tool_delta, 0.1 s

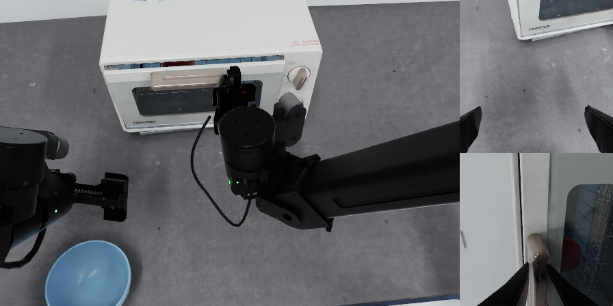R -7 424 430, -18 8 98, 1 100 -8, 14. L -203 457 277, 10 70 71, 99 0 -15, 91. Camera 605, 0 82 58, 100 0 0

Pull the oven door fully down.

R498521469506502499486 L500500500500500500501
